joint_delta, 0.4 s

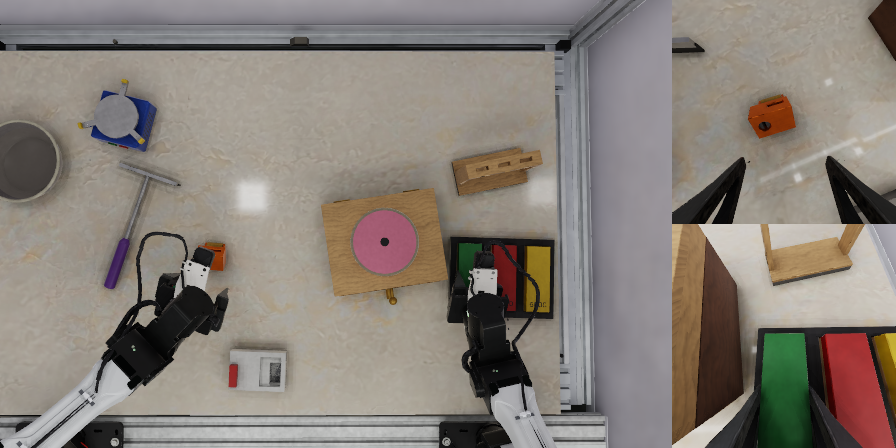R joints 13 77 24 4 9 11, 310 -357 34, 66 -1 -75, -3 -100 -1, 44. L joints -46 97 60 -25 -10 -23, 295 139 66, 44 -20 -88, -35 -93 3, 80. Camera 355 -94 1230, 5 -1 -100, 0 -100 1

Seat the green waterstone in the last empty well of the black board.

R505513482485509493456 L475494487548396420499
